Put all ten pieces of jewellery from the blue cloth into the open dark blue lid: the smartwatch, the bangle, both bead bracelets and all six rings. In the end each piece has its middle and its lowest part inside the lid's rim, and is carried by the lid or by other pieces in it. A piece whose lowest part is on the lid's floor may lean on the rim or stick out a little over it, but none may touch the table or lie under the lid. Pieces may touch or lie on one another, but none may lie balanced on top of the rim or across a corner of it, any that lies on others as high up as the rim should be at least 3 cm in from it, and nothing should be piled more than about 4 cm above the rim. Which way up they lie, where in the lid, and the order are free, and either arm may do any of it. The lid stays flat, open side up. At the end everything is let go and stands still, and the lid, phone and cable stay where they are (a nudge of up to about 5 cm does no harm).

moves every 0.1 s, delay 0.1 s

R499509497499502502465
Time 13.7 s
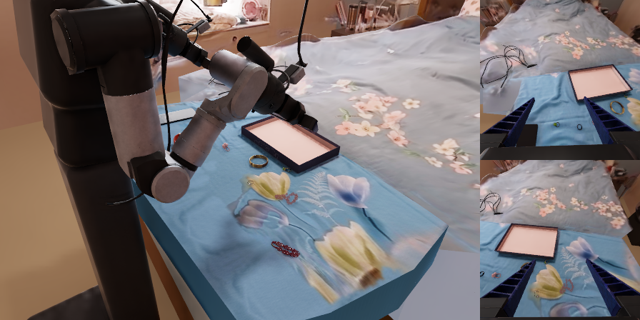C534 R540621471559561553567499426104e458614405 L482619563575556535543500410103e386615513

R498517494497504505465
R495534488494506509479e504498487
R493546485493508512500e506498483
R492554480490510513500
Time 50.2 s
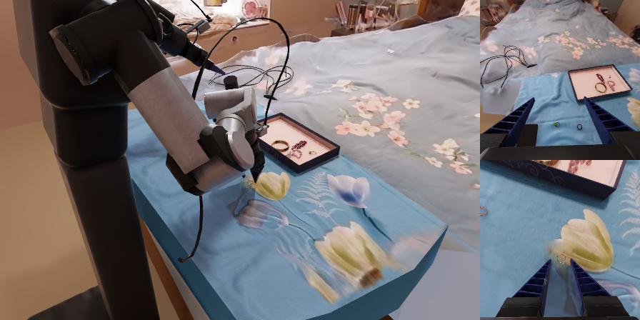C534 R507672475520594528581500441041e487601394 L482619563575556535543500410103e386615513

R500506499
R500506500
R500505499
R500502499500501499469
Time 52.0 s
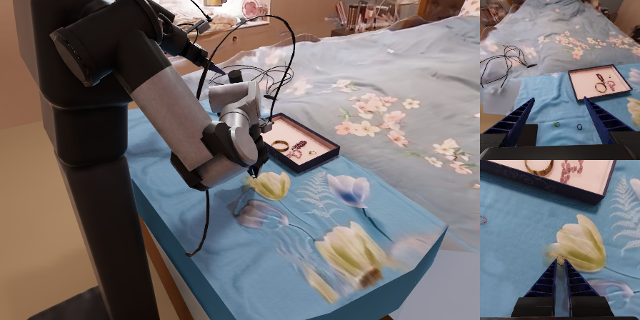C534 R512666477522594526578499437018e489599399 L482619563575556535543500410103e386615513

R549480536504510497490
R552489537503511497490
R553494537503511498490
R548504533503510498490
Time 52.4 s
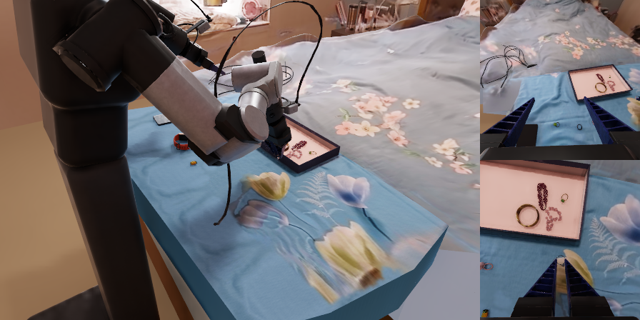C534 R532660490529592525567499426018e495596414 L482619563575556535543500410103e386615513

R543511529503509498490e499491540
R524520517502507499490e493499527
R509525507503507499490
R500522502502504499490
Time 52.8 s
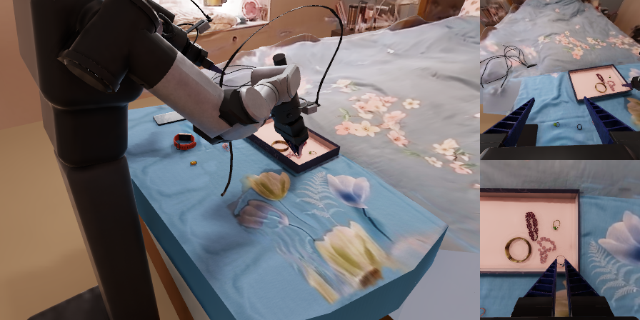C534 R545667499534591523558499418018e495593427 L482619563575556535543500410103e386615513

R497515501
R499505503501500500514
R500500503501500500513
R501497505502500499509
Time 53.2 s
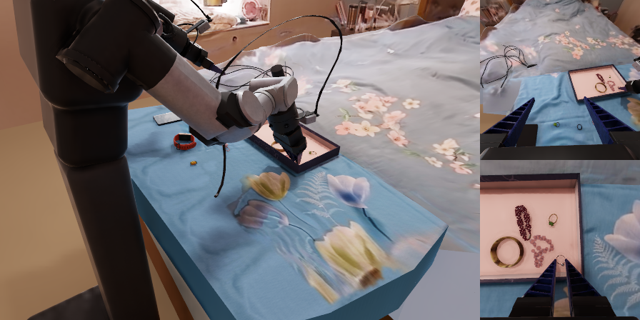C534 R545673498535591522556499417024e493595428 L482619563575556535543500410103e386615513

R501497505
R500497505
R501496505
R501497504
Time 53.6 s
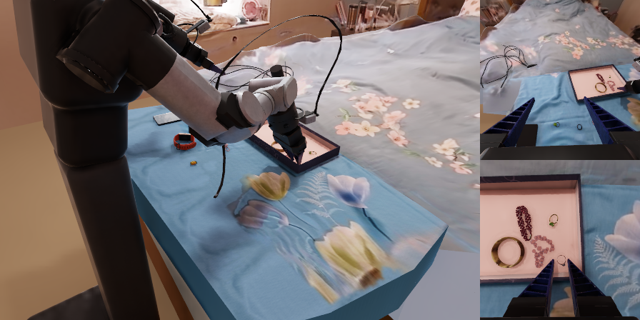C534 R545673498535591523556499417029e493595428 L482619563575556535543500410103e386615513

R501498503
R501499502
hold
hold
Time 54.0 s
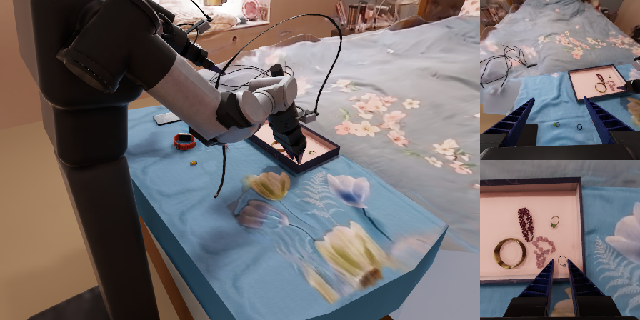C534 R545672499536590524556500417029e493595428 L482619563575556535543500410103e386615512

hold
R500490500 L496507494499499502460
R500480500 L492514487497499505460
R500462493502497498500 L486527474494498509460e487499502
R499450486504493496500 L481535467493497512460e484499502
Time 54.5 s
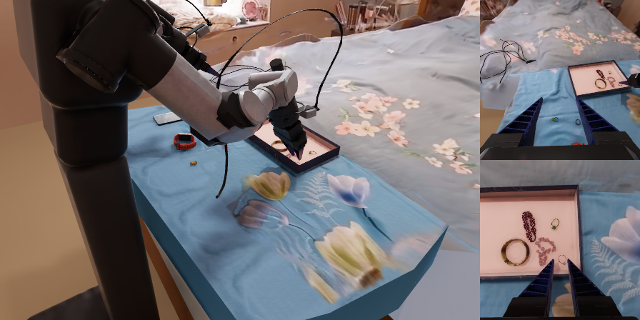C534 R545663498536590525557500418029e494594422 L478625558569563535546498411057e385615510

R497453471505491495500 L478541461493498515470
R494460459506490494500 L478541459492497515487
R493471452505490494500 L479541458491497514500e492500496
R493477453505490494500 L478542459491497514500e491499503
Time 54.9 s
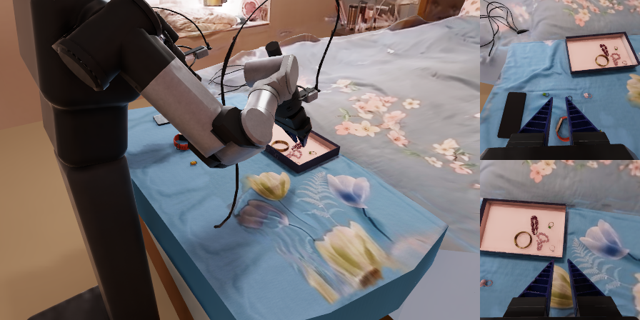C534 R544646483539584537568501427029e496593400 L469642542552580529551498414028e381615507

R494482461505492495500 L477540464493498515500
R495485467503494496500 L479537465493498514500
R496490477502496497500 L484530470494498510500e498499503
R498494484502497498500e490497481 L486525475495498508500e497499511
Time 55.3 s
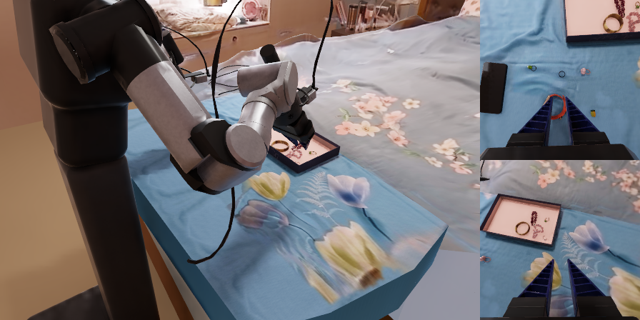C534 R542640470541580545574500433029e492591382 L461656529537590523554499416028e380615506

R497498492 L490517485497500507500
R499500496 L494512489497500505500
L498505494e500499509
L500502497e499499511
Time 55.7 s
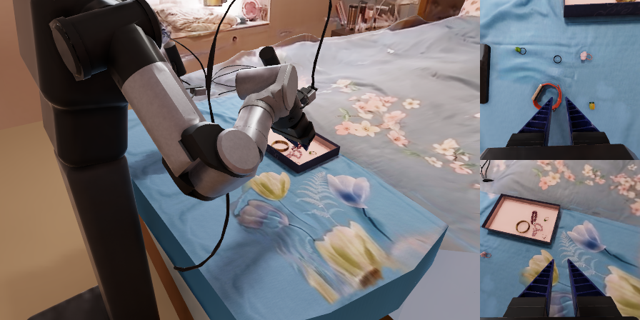C534 R542639467541578547575500434029e490590377 L457662523529594519556500417028e379615508

hold
hold
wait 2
L496505499
L493511498
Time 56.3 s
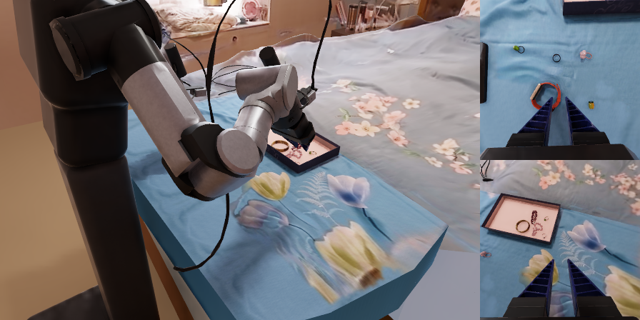C534 R542639467541578547576500435029e490590377 L457663523529594519555500417028e378615511

L493516498e488497510
L497517499e492496515
L499514500
L500511500
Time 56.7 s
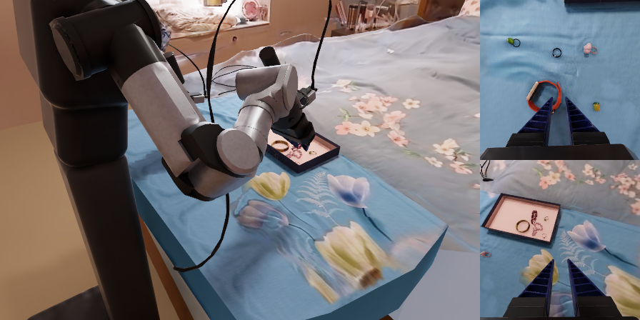C534 R542639467541578547576500435029e490590377 L456669522529594519555500417028e375614514

L499509500
L498508500e497498509
L498507500e498497511
L500506501
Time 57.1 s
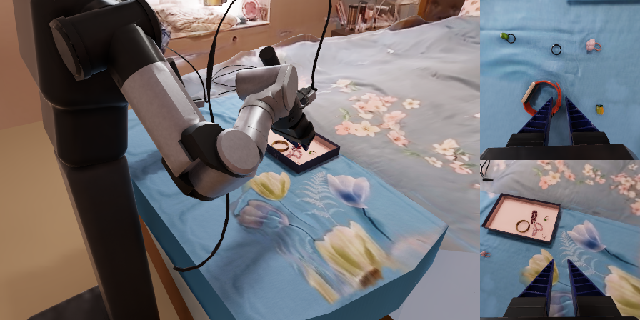C534 R542639467541578547576500435029e490590377 L455672522528594519556500417028e375613515

L501506500
L500506500
L500503500500500500472
L499501500501500500472e499499505
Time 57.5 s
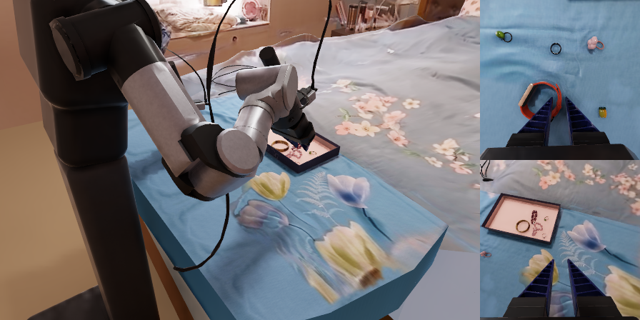C534 R542639467541578547576500435029e490590377 L456674522529594519555500417021e374613516

L499501499500500500487e499499505
L499501499500501500493
L499501499500500500494
L499501499500500500494
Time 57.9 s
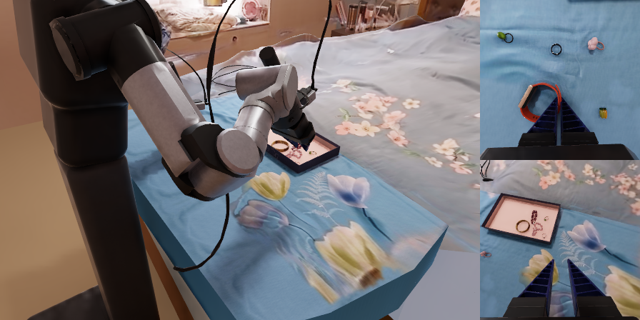C534 R542639467541578547576500435029e490590377 L456674522529594520555500417007e374613518

hold
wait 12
L504491500500501500494
L510480502
L530467507500506498494
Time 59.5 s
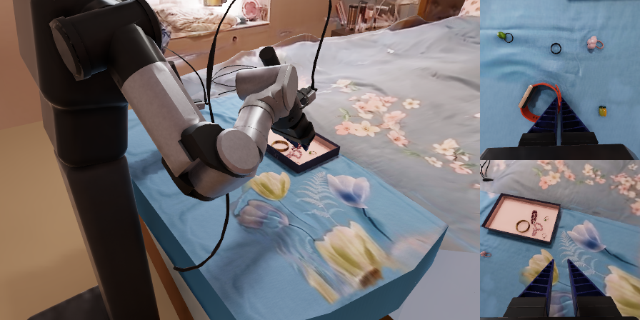C534 R542639467541578547576500435029e490590377 L456672522528594519555501416007e377613519

L544461511500511497494
L557471516501511497494e551490529
L563484518502511497494e553485528
L565493520503512498494
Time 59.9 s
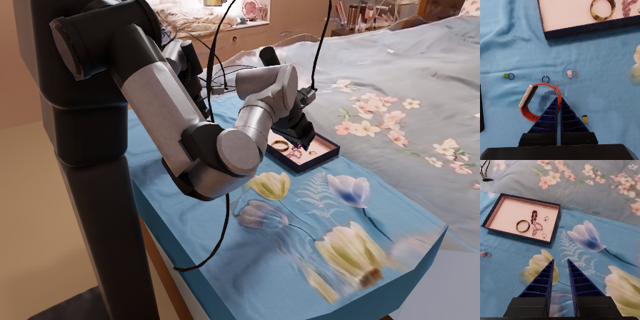C534 R542639467541578547576500435029e490590377 L478660527534593514539499408007e396609527

L565497519502512498494
L565498517501511498494
L564498518501511498494
L560502517501510498494e548468506
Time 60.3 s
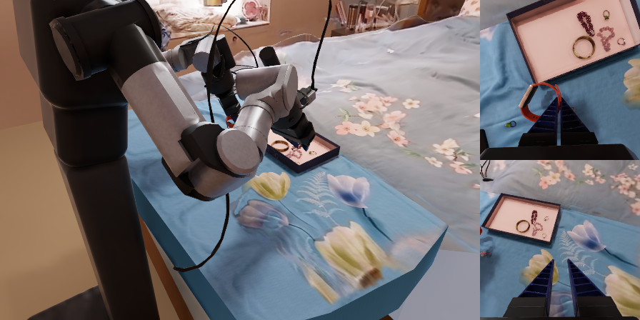C534 R542639467541578547576500435029e490590377 L502660532539592509523500403007e414602531

L556507517501509498494e548465500
L535519512501508499494
L515529506500506500494
L500527503500504501494
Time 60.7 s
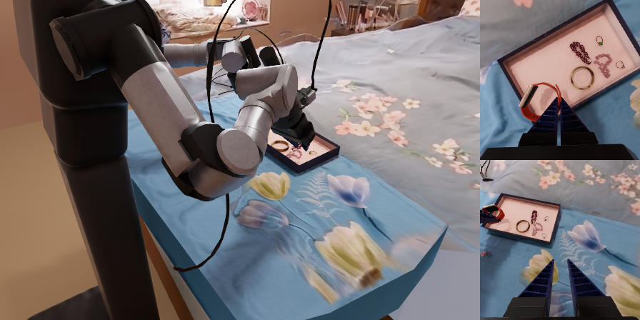C534 R542639467541578547576500435029e490590377 L522666537543590504509500400007e430592531

L497517501
L499508499500500500514
L499503499500500500513
L501499500501500499509
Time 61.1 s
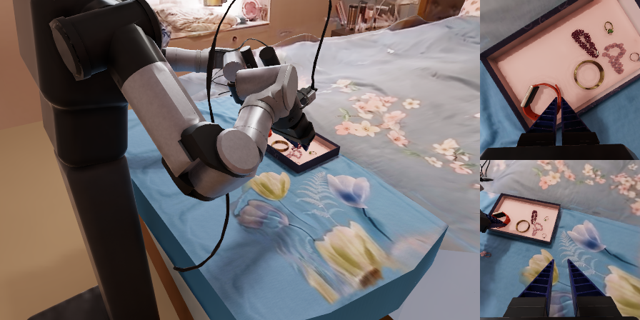C534 R542639467541578547576500435029e490590377 L521672537542591503507500400014e431592529

hold
Le500497504
Le501496505
L501499501
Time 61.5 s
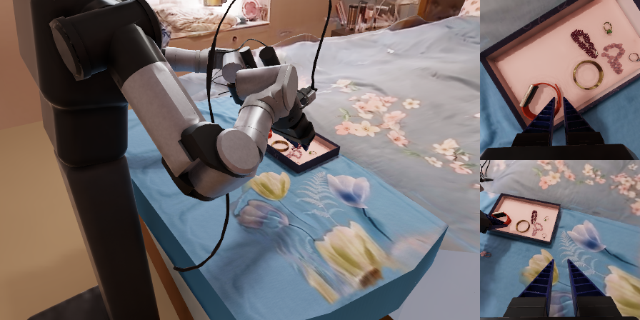C534 R542639467541578547576500435029e490590377 L521672538542591503506501400018e431592529

hold
hold
hold
hold
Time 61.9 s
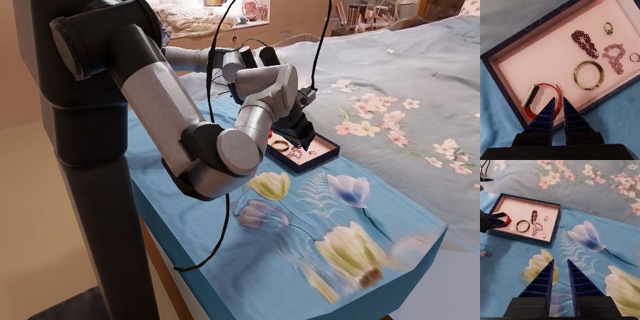C534 R542639467541578547576500435029e490590377 L521672537542590504507501400018e431591530

hold
hold
L502488502500501500500
L504478503500503500500
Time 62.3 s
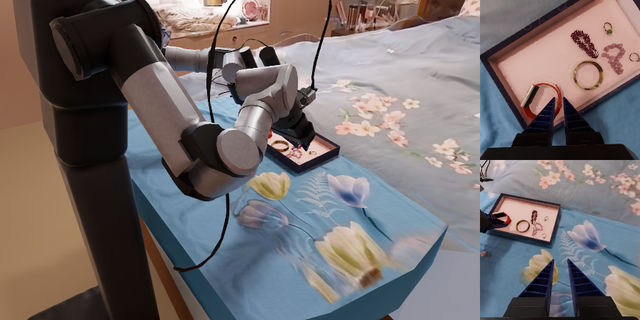C534 R542639467541578547576500435029e490590377 L521671537542591503506501400018e430591531

L489470492500509501524
L471468480500513502524
L456482470500516502512
L449495464500517501500
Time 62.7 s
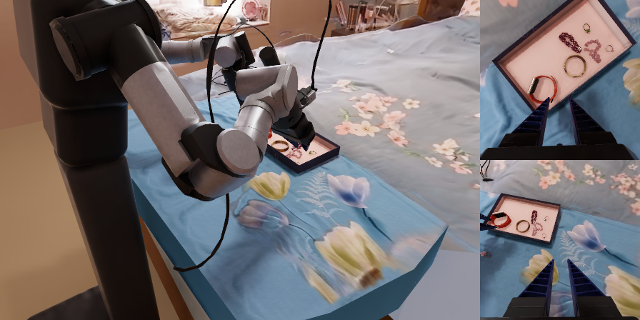C534 R542639467541578547576500435029e490590377 L513660533541591498492501400041e423593537

L444502462501516502500
L445501462501516502500
L445501463500517502500
L444502464500517502500
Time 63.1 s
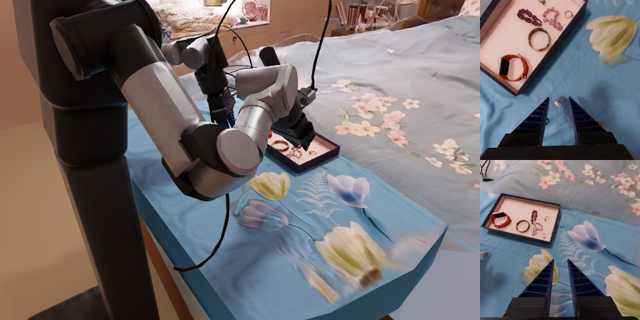C534 R542639467541578547576500435029e490590377 L491659518537592489469501405042e406599542

L447506465500516502500
L450510467500515502500
L459514474501512502500
L468515479500510502500
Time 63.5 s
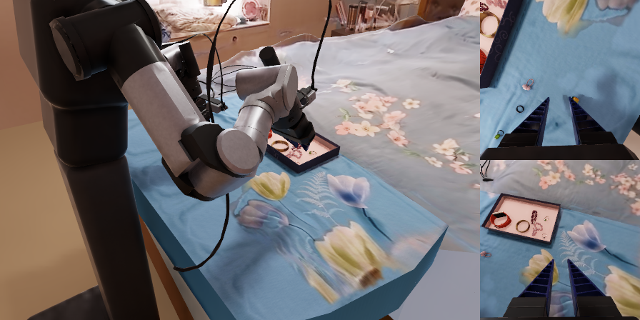C534 R542639467541578547576500435029e490590377 L470662505531593482449501414042e393601543

L478512486500507501500
L485510491500504501500e489504495
L493505495
L498502498
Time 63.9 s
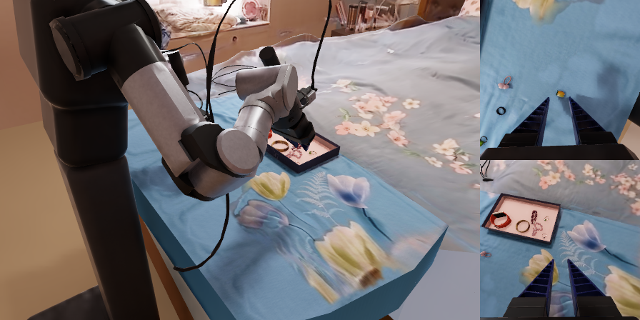C534 R542639467541578547576500435029e490590377 L462667500528594480441500419042e388602542

hold
hold
L500503500500505500500
L500506500500510500500
L500508502501511500500
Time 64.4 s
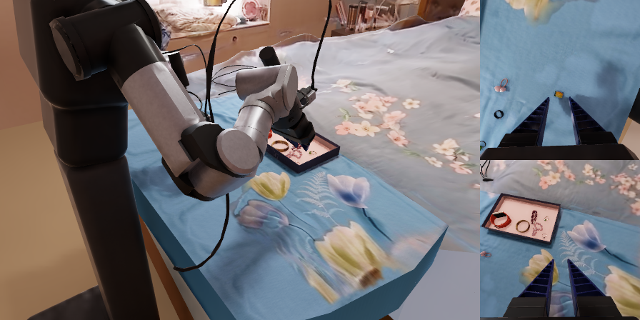C534 R542639467541578547576500435029e490590377 L461668499527594478436500423042e388602542

L500508502501511500500
L499508501500506500500
L499508501
L498508500
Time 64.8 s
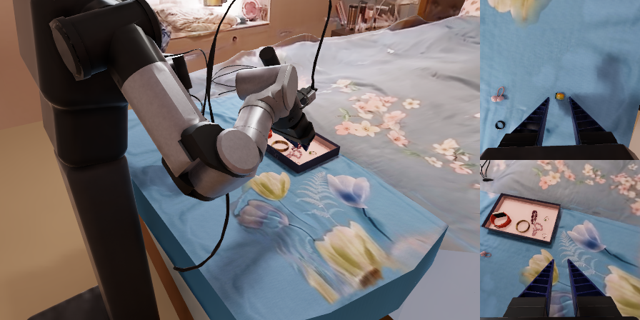C534 R542639467541578547576500435029e490590377 L462671499525594475428501431042e389601544

L499507500
L500507499
L499507500
L499506500
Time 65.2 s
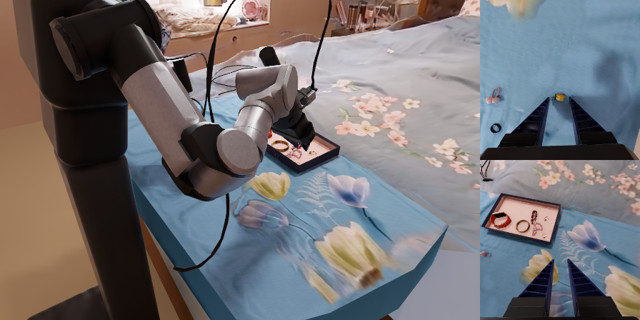C534 R542639467541578547576500435029e490590377 L462673499525594475428501431042e388601543

L499503500500500501467
L499501499500501500467
L500500499500501500481
L500500499500500500490
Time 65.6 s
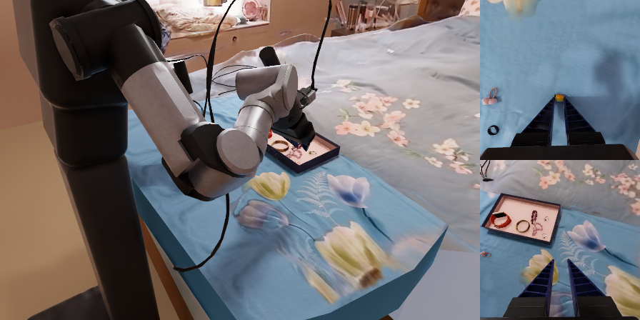C534 R542639467541578547576500435029e490590377 L462674499524594475427500431020e389601543

L499501500500500500490
L499501500500500500490
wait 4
L505490502500499500490
L510480505500498499490
L529467514499491495490
L541461520497485492490
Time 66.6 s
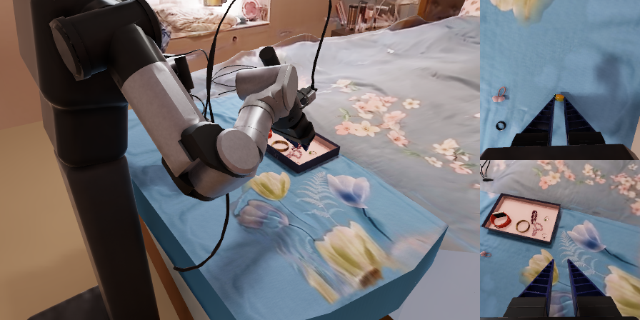C534 R542639467541578547576500435029e490590377 L464669501526593476430501428020e390601544

L553472525497484490490
L559485528497483491490
L561494531497482492490
L561497531497483491490
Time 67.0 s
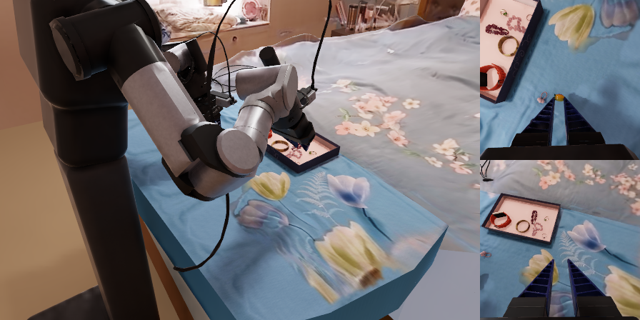C534 R542639467541578547576500435029e490590377 L486660511543588480450505414020e397600543

L559499531497483491490
L560498532497482492490e530503482
L560498531496482492490e534500480
L560498530496482491490
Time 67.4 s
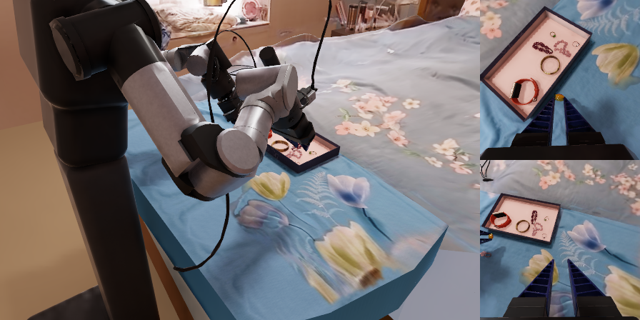C534 R542639467541578547576500435029e490590377 L512660524558581489474505404020e409601537

L555506530497483492490
L552512527497485493490
L536522520497487495490
L524527514498489496490
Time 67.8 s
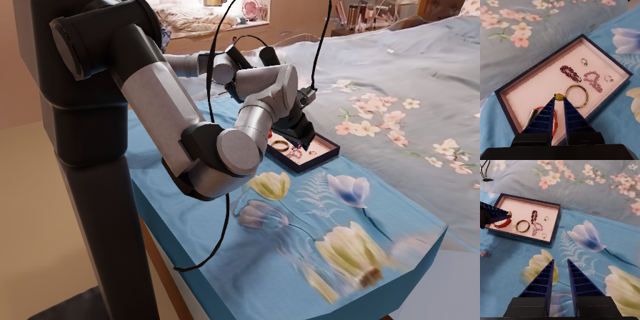C534 R542639467541578547576500435029e490590377 L535663535569573500498502400020e423598529

L511526508498493498490
L505517504499497499490
L502508502500499500514e508492500
L502501500500499500513e504495503
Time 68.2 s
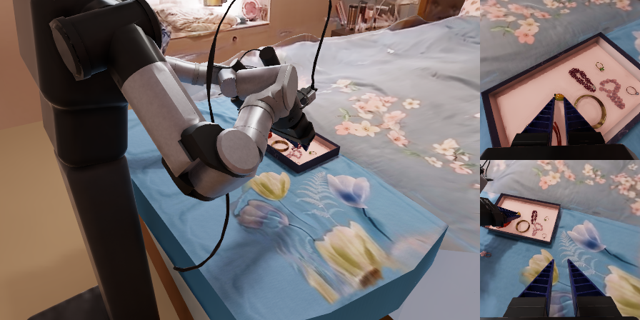C534 R542639467541578547576500435029e490590377 L539672538571571505506500400021e431594524

L502498502501500500509
hold
hold
hold
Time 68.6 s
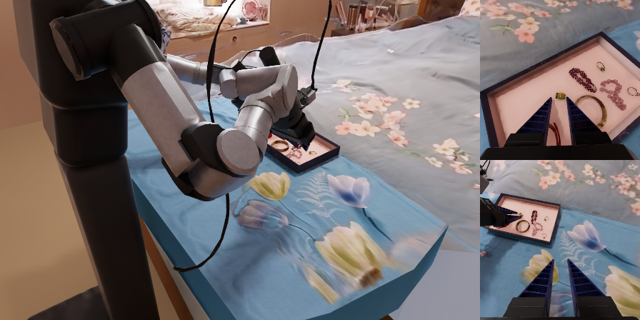C534 R542639467541578547576500435029e490590377 L539672538571571505507501400032e431593525

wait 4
L494491498500502501500
L489482496500503501500
L476474491502512505500
L465471485504521509500
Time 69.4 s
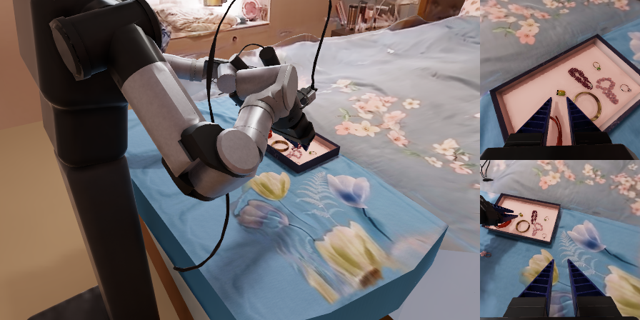C534 R542639467541578547576500435029e490590377 L533666536567574500498502400032e425595531

L458477485505524510511
L452487481504524511511e477492529
L448497483504523511505
L448501483505524511500
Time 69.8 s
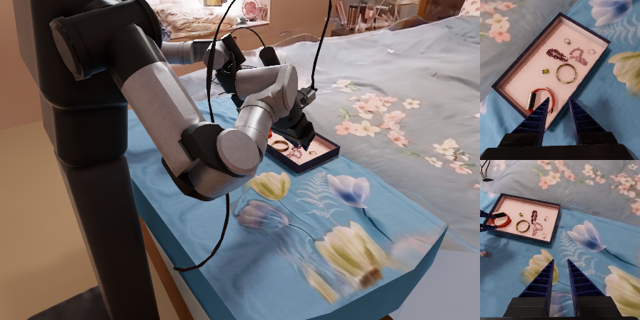C534 R542639467541578547576500435029e490590377 L516659531554583486467505406042e416593542

L450506483504523511500
L453508484504521510500
L460510488504517509500
L467511489503515507500
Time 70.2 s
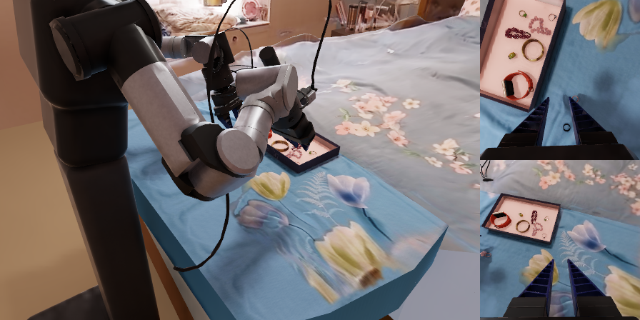C534 R542639467541578547576500435029e490590377 L496662525534591477438503421042e410591549

L478509493501511505500
L484507495501507504500
L492504498501503502500
L498501499
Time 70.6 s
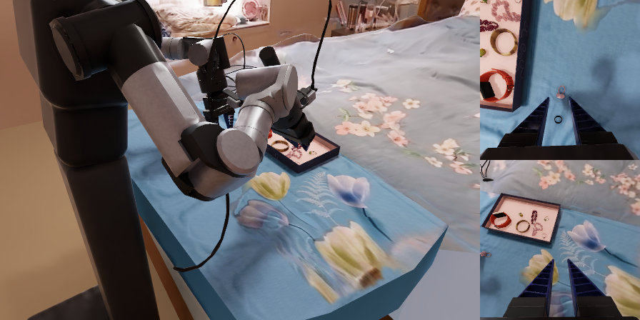C534 R542639467541578547576500435029e490590377 L487665523524594475428500431042e409590550

hold
hold
L500508500
L500514500
L499515498
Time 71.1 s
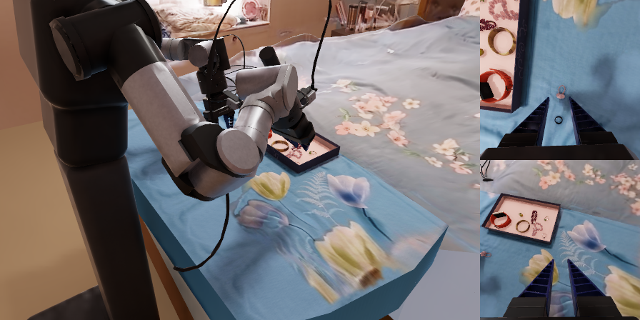C534 R542639467541578547576500435029e490590377 L487667523524594475427501431042e409591549

L499512499
L499510499
L499509499
L499508498
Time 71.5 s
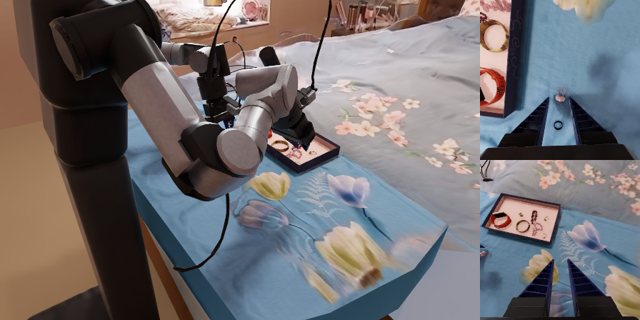C534 R542639467541578547576500435029e490590377 L487671523524594475427500431042e409592548

L499507499
L499507499
L500507499
L500505498500500500467
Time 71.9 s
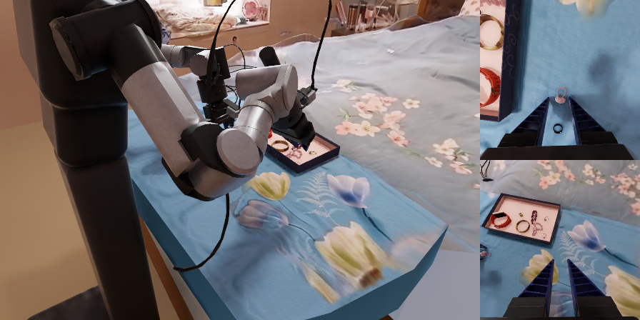C534 R542639467541578547576500435029e490590377 L487673523524594475427500431042e409593547

L499502498500500500467
L499501498500500500481
L500501499500500500490
L500501499500500500490
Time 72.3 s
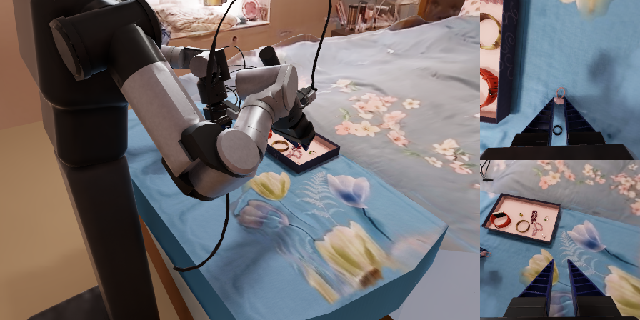C534 R542639467541578547576500435029e490590377 L487674523524594475427501431020e409593547

L500501499500500500490
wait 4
L503491502499498500490
L508482504499496499490
L522470513499488494490
L531464518498480490490
L539471523498477489490
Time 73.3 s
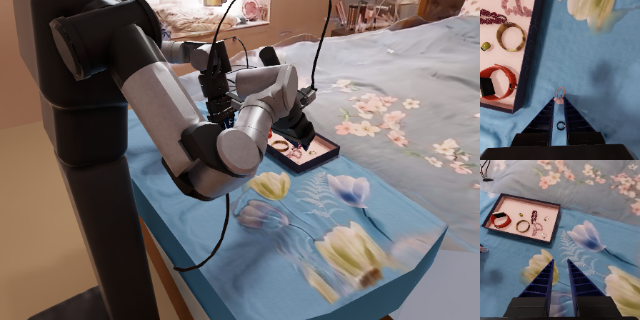C534 R542639467541578547576500435029e490590377 L493666526532592477438502422020e409592548

L543480524497477489490
L546489526497477489490
L547495528498476489490
L546498527497476489490
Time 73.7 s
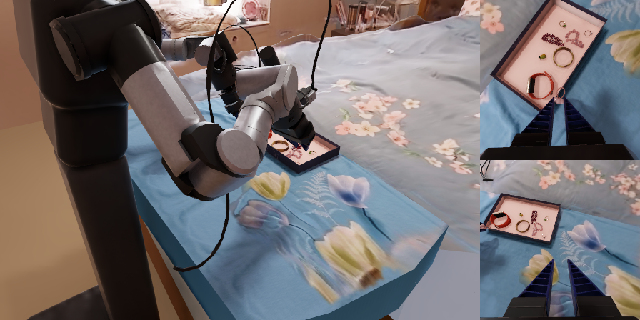C534 R542639467541578547576500435029e490590377 L511660536552585489470506405020e412593545

L546498527497477489490
L542506526497477490490e525505474
L538513523497478491490e529502471
L525521517497482493490
